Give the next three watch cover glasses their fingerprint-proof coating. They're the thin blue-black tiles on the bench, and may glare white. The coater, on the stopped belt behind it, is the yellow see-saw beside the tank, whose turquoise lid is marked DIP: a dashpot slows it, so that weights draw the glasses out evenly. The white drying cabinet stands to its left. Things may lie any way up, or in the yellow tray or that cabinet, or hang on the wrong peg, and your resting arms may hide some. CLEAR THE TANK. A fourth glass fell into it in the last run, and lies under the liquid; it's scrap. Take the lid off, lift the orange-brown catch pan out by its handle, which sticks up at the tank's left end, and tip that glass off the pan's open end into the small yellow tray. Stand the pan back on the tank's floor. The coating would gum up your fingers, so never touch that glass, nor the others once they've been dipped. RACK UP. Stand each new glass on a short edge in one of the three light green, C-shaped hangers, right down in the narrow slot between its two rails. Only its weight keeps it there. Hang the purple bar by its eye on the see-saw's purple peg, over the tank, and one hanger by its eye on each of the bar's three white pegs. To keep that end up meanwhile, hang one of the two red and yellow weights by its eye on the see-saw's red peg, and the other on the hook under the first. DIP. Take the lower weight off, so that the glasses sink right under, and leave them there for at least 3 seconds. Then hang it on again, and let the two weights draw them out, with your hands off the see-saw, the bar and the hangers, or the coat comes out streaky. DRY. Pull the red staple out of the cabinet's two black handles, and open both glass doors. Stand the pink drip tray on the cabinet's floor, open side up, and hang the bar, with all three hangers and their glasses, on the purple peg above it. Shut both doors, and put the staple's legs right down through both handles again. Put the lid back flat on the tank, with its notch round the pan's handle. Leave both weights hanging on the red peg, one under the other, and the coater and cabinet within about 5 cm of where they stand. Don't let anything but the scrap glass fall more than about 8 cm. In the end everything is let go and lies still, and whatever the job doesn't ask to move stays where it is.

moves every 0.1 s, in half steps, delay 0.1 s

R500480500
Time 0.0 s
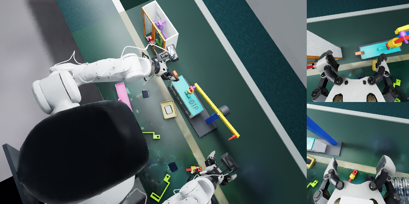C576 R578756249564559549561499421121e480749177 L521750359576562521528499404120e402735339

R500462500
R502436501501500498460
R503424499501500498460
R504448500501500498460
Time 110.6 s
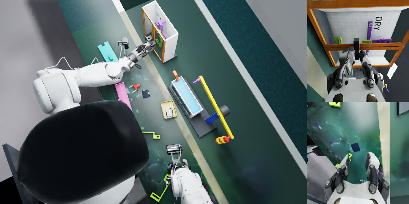C576 R528778245496596526599501513050e543654184 L494777398575496566498400496015e389732332

L500500500500500500495
L500500500500500500505
hold
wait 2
L485500480500490500500
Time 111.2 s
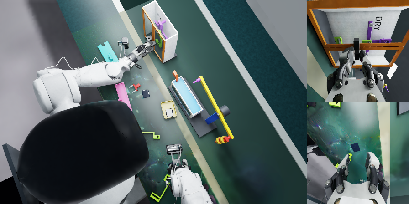C576 R528778245496596526599501513050e543654184 L494777398575496566498400496015e389732332

L468500459500480500500
L467500443498476499500
L472500437500476500500
L482500433500474500500
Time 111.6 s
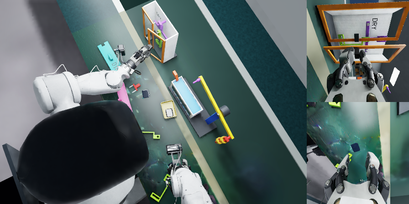C576 R528778245496596526599501513050e543654184 L489777390565496576499400495015e387734324

L492500430498474499500
L506500430499474497500
L515500430499474497500e545530421
L512500459496484498500
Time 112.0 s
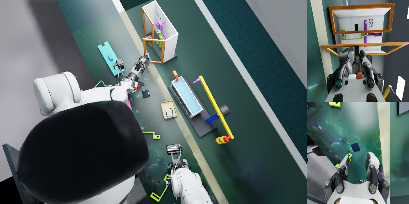C576 R528778245496596526599501513050e543654184 L489777376549495587501400494015e391739311

L519502469496488498500
L521500468500484500500
L526500461501484498500
L520500476501492498500
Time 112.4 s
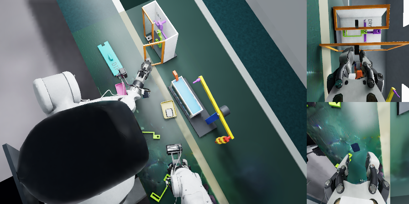C576 R528778245496596526599501513050e543654184 L492777368538496592501400495015e399742302

L518500484500494500500
L518500484500494500500
L521500483498494499500
L519500487500494500500
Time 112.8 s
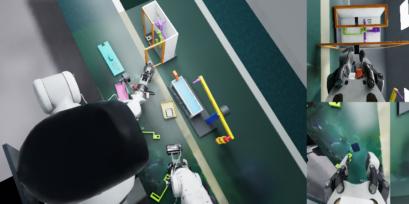C576 R528778245496596526599501513050e543654184 L495777365533495594501400495015e405744298

L518500489
L518500489500496500500
L516500490
L516500490500496500500
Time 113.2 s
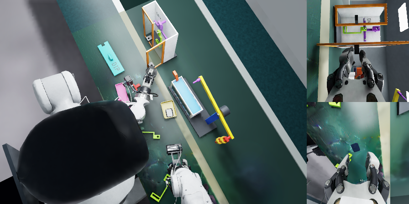C576 R528778245496596526599501513050e543654184 L498777363529495596501400495015e409745296

L509500495
L506500496
hold
hold
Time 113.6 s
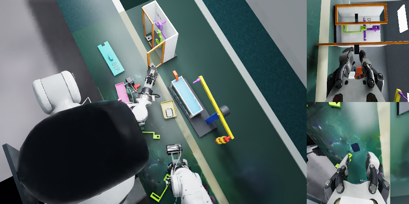C576 R528778245496596526599501513050e543654184 L500777362527495596501400495014e411745295

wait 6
L502500501500500500525
L502500501500500500525
L500500500500500500517
hold
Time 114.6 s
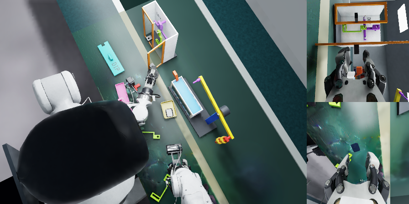C576 R528778245496596526599501513050e543654184 L500777362527495596501400495037e411745296

hold
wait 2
L481500489498516499500
L464500477498532499500
L446500478501538503500
